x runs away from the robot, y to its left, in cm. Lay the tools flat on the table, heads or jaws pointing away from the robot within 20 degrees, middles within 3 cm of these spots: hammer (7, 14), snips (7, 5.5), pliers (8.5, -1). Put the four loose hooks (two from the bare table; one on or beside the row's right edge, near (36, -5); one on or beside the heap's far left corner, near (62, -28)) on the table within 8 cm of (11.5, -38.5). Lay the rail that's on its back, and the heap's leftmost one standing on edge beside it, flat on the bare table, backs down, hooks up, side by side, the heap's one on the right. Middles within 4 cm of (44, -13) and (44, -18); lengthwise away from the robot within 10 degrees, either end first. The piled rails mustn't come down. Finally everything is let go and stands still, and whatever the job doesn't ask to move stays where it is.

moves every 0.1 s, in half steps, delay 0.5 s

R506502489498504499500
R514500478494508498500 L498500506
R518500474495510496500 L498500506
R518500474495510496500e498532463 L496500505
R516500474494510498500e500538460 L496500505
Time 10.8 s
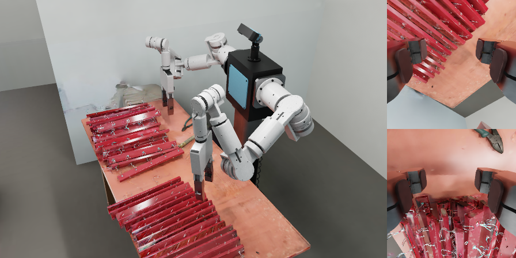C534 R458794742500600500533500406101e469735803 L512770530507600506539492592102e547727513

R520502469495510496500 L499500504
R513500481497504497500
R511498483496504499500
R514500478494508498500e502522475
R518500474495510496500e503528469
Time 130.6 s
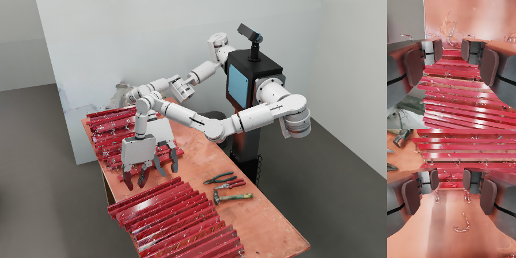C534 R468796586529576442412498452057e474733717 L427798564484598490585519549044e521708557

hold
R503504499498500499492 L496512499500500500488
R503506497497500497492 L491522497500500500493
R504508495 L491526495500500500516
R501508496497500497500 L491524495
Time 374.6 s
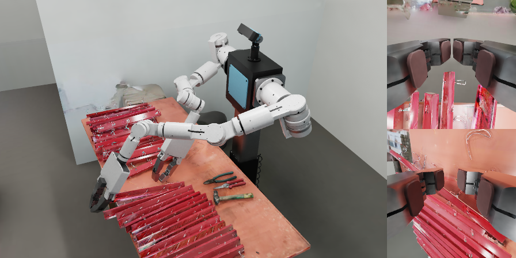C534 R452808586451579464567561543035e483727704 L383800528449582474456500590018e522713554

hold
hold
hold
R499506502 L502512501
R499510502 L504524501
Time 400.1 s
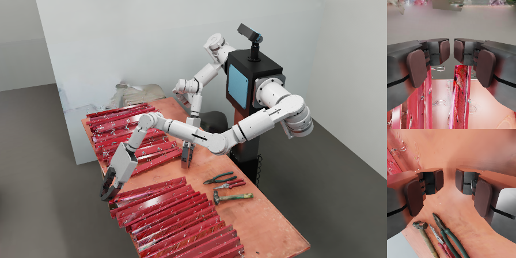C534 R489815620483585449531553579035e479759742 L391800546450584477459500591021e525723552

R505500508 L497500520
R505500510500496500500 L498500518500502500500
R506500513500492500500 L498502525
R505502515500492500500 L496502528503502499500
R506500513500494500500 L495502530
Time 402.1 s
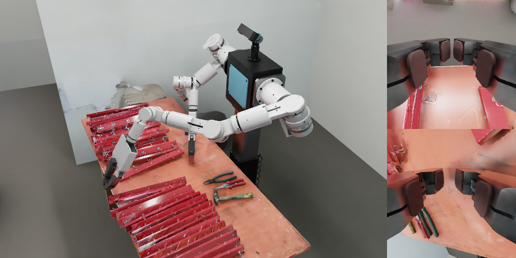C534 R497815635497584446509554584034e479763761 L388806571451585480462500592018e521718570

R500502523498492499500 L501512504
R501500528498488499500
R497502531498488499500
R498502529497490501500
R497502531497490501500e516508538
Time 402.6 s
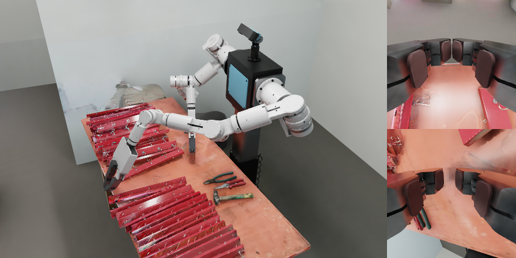C534 R498815640502583445501555583034e481765769 L388811573451585480462500593019e522720573

R497500531498488499500e517508536
R496500528498488499500
R494502528498488499500
R494502530498492499500
R492502529
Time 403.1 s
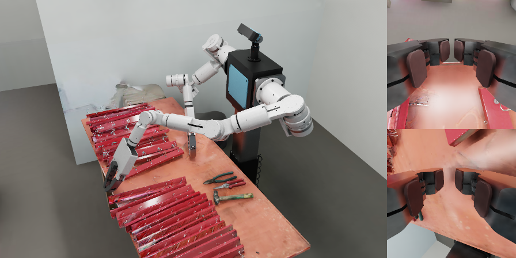C534 R499815647508582443492557582034e482765779 L388813574451585480462500593020e522720573

R492500529500498500500
R492500529498496499500
R488502528e521508525
R488502528500498500500e519508519
R492500527498496499500
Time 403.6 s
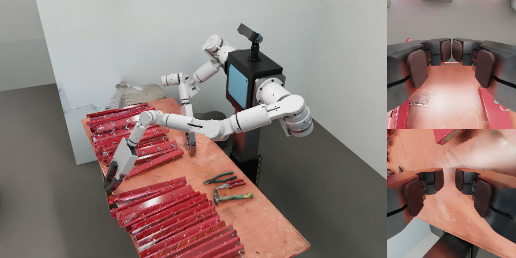C534 R498815654514581443484559579034e485765788 L388813574451585480462500593018e522720573

R491500526
R492502516
R493502514500498500500
R493500519
R491500520500498500500
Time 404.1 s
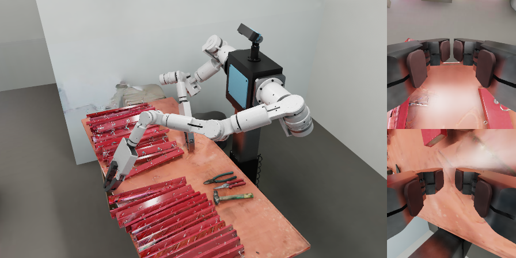C534 R496815661516580442481560578034e488766795 L388813574451585480462500593020e522720574

R491500518e511506506
R493502514500498500500e511508504
R495500513
R496500511
R497500509500498500500
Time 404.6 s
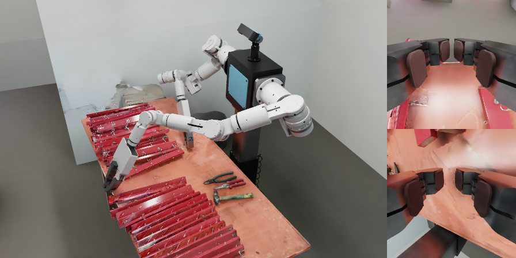C534 R494815666517580442480560577034e490765800 L388813574451585480462500593019e522720574

R497500509
R495500509
R495500509
R495502509498498499500
R497502508e510508502
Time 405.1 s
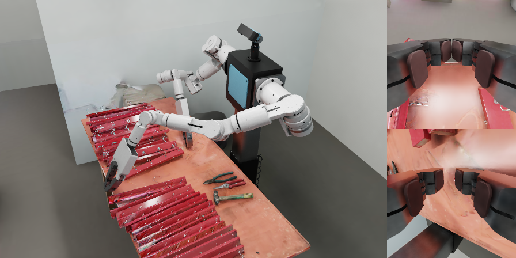C534 R493815670518580442479560577034e492765802 L388813574451585480462500593019e522720574

R497502508e508508496
R498500506
R498500506
R499500504
R497500503
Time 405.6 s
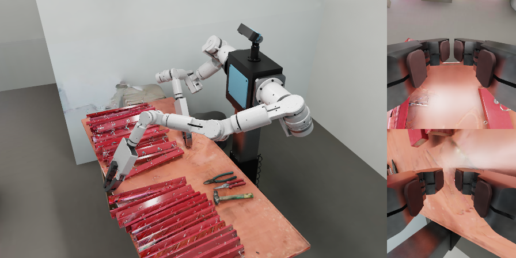C534 R492815672519579442478561576034e493765804 L388813574451585480462500593021e522720574

R498500506
R498500506500498500500
R499500504
R497500503
R496500505
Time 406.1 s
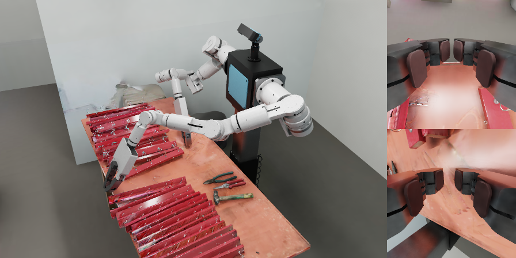C534 R491815673519579442478561576034e495765805 L388813574451585480462500593019e522720574

R496500505
R498500506e506508496
Re506508494
hold
hold
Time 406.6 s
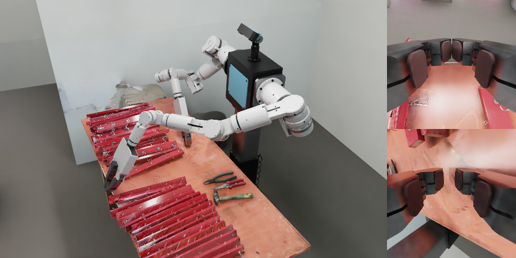C534 R491815674520579442477561576034e495765805 L388813574451585480462500593019e522720574

hold
hold
hold
hold
hold
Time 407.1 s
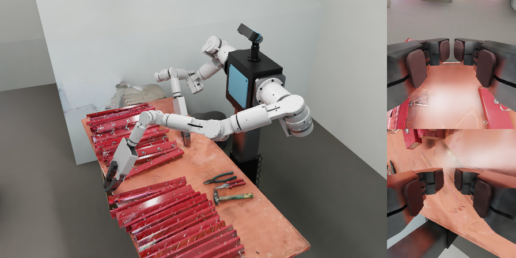C534 R490815676519579442478561576034e496766806 L388813574451585480462500593021e522720574

hold
hold
hold
hold
hold
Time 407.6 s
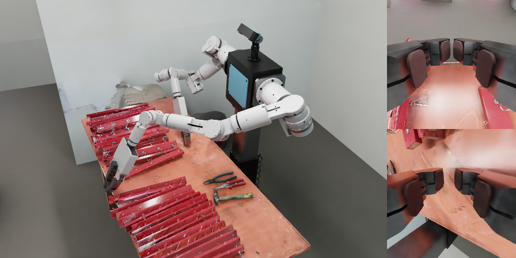C534 R490815676519579442477561576034e496766806 L388813574451585480462500593018e522720574

hold
hold
hold
hold
hold
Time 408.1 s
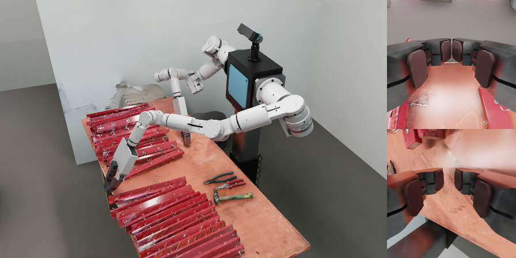C534 R490815676519579442477561576034e496766806 L388813574451585480462500593019e522720574

hold
hold
hold
hold
hold
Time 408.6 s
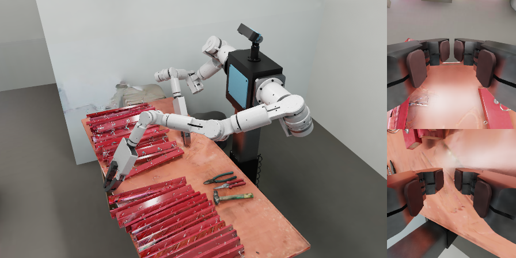C534 R490815676519579442477561576034e496766806 L388813574451585480462500593021e522720574

hold
hold
hold
hold
hold
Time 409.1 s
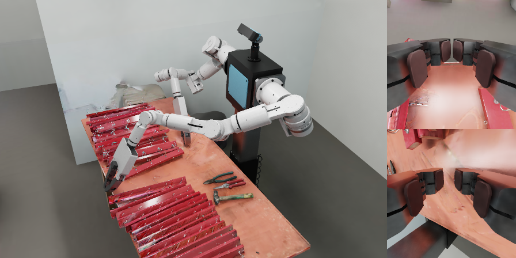C534 R490815676519579442477561576034e496766806 L388813574451585480462500593018e522720574

hold
hold
hold
hold
hold
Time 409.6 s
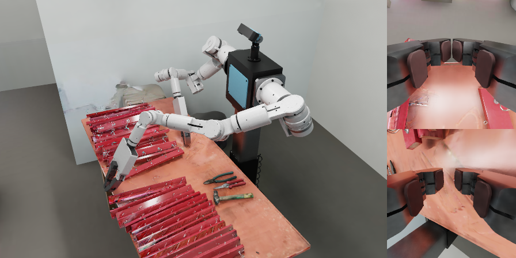C534 R490815676519579442477561576034e496766806 L388813574451585480462500593020e522720574

hold
hold
hold
hold
hold
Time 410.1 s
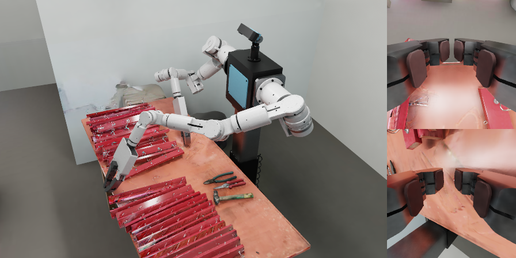C534 R490815676519579442477561576034e496766806 L388813574451585480462500593020e522720574

hold
hold
hold
hold
hold
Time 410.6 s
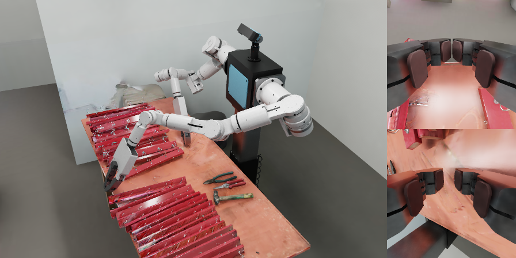C534 R490815676519579442477561576034e496766806 L388813574451585480462500593018e522720574

hold
hold
hold
hold
hold
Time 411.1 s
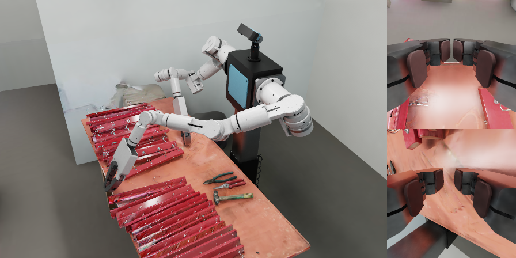C534 R490815676519579442477561576034e496766806 L388813574451585480462500593020e522720574

hold
hold
hold
hold
hold
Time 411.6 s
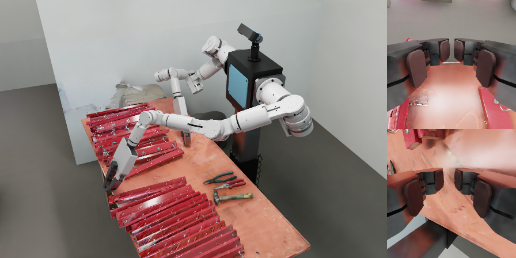C534 R490815676519579442477561576034e496766806 L388813574451585480462500593020e522720574

hold
hold
hold
hold
hold
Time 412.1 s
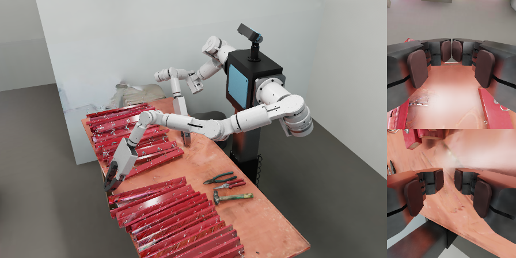C534 R490815676519579442477561576034e496766806 L388813574451585480462500593018e522720574

hold
hold
hold
hold
hold
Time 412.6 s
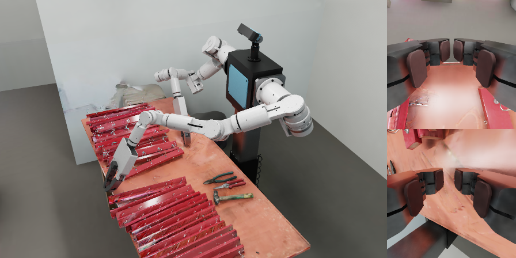C534 R490815676519579442477561576034e496766806 L388813574451585480462500593021e522720574

hold
hold
hold
hold
hold
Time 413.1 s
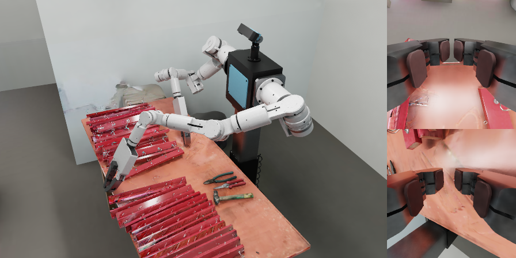C534 R490815676519579442477561576034e496766806 L388813574451585480462500593019e522720574

hold
hold
hold
hold
hold
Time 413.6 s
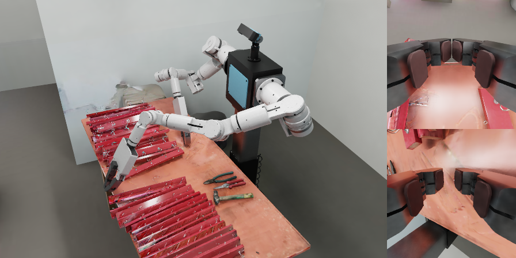C534 R490815676519579442477561576034e496766806 L388813574451585480462500593018e522720574

hold
hold
hold
hold
hold
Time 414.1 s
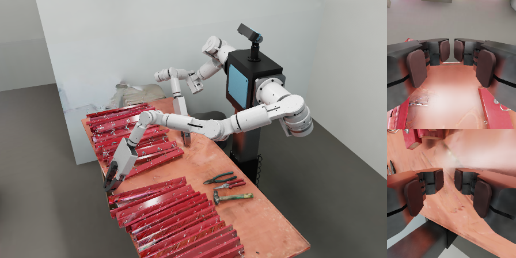C534 R490815676519579442477561576034e496766806 L388813574451585480462500593021e522720574

hold
hold
hold
hold
hold
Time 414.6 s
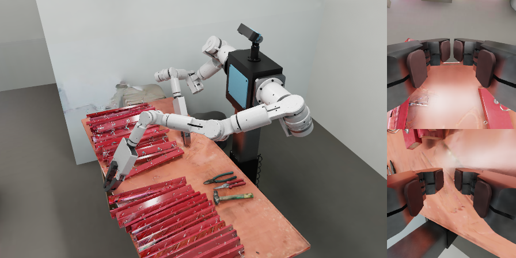C534 R490815676519579442477561576034e496766806 L388813574451585480462500593019e522720574

hold
hold
hold
hold
hold
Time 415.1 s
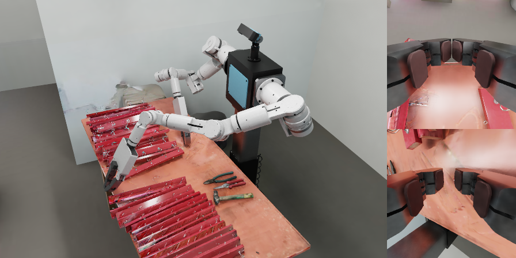C534 R490815676519579442477561576034e496766806 L388813574451585480462500593019e522720574

hold
hold
hold
hold
hold
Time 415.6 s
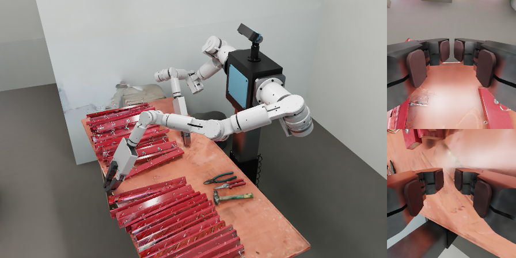C534 R490815676519579442477561576034e496766806 L388813574451585480462500593021e522720574

hold
hold
hold
hold
hold
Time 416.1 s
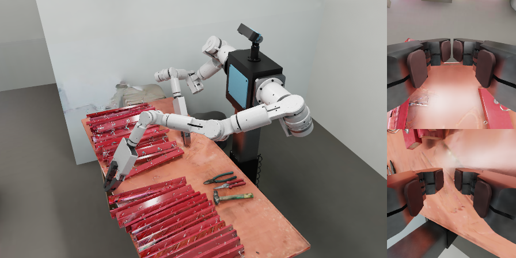C534 R490815676519579442477561576034e496766806 L388813574451585480462500593018e522720574

hold
hold
hold
hold
hold
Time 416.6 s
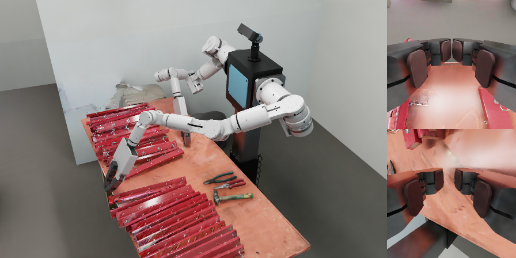C534 R490815676519579442477561576034e496766806 L388813574451585480462500593019e522720574

hold
hold
hold
hold
hold
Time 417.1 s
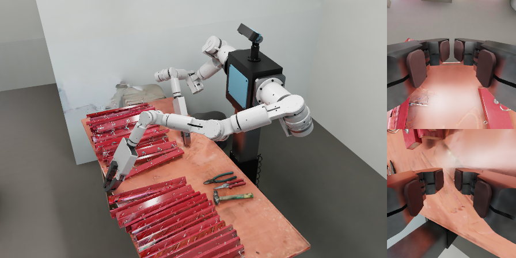C534 R490815676519579442477561576034e496766806 L388813574451585480462500593020e522720574

hold
hold
hold
hold
hold
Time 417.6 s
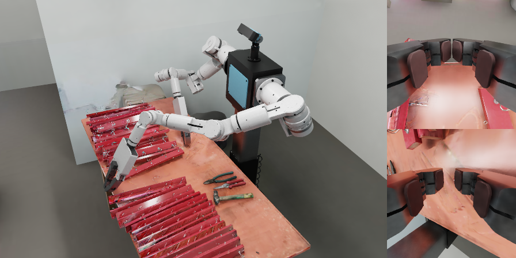C534 R490815676519579442477561576034e496766806 L388813574451585480462500593018e522720574

hold
hold
hold
hold
hold
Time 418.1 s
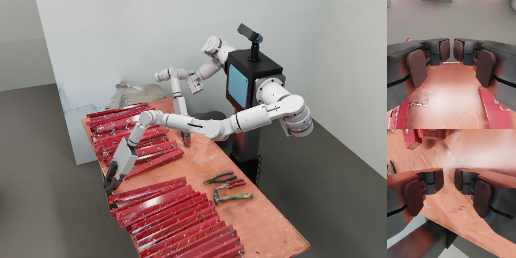C534 R490815676519579442477561576034e496766806 L388813574451585480462500593021e522720574

hold
hold
hold
hold
hold
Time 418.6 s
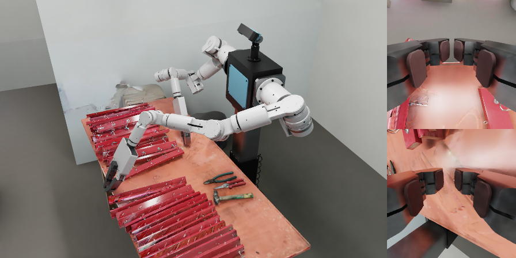C534 R490815676519579442477561576034e496766806 L388813574451585480462500593019e522720574

hold
hold
hold
hold
hold
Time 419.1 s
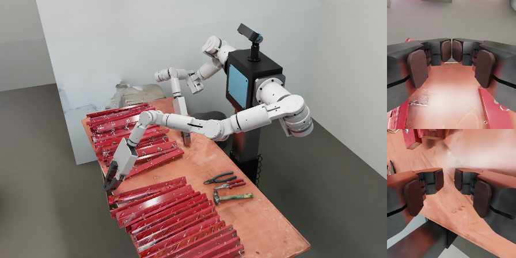C534 R490815676519579442477561576034e496766806 L388813574451585480462500593019e522720574

hold
hold
hold
hold
hold
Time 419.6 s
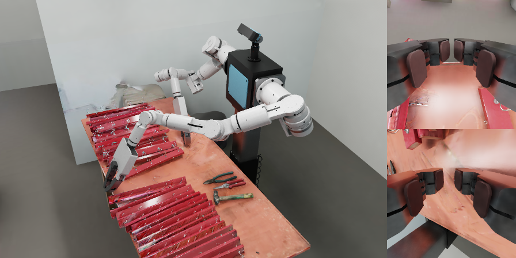C534 R490815676519579442477561576034e496766806 L388813574451585480462500593021e522720574

hold
hold
hold
hold
R501488498501494504500 L502502501498508499500
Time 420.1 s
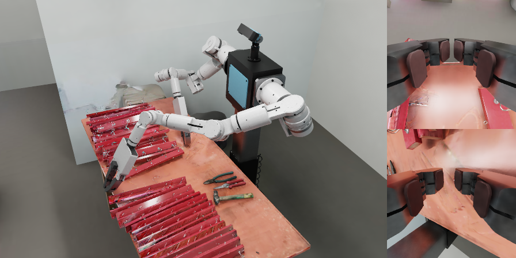C534 R490815676519579442477561576034e496766806 L388813574451585480462500593019e522720574

R501476496501488509500 L502506501499516497500
R499470496502486511500 L501508498501520498500
R499474496503490510500 L501506496503516499500e509524458
R498474495503490510500 L501506496502514501500
R499472496502488511500 L501506496500516500500
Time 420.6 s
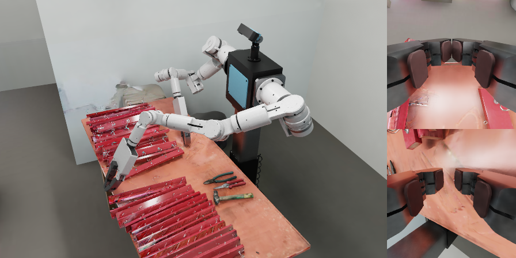C534 R490815676519580443477560576034e495765805 L388812574451585481463500593019e522721573

R498470495502486511500 L503510497501516498500
R499470496502486511500 L503506497501516498500
R498476495501490509500e479494471 L501504498501512498500
R497478490501490509500e479494465 L501504498500512500500
R497474484500488511500 L503506499500516500500
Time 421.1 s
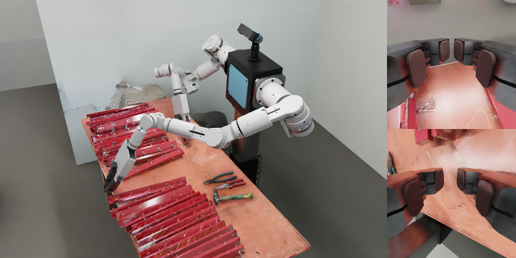C534 R490809676518583447463555575036e487762799 L388814574449585489479501598021e524726565

R495472483502486511500 L501506496501518498500
R495474485502486511500 L501506496501518498500e499486480
R496482488501490509500 L499502496500510500500
R494486487502492507500 L502502490
R492484482503490510500 L503502492
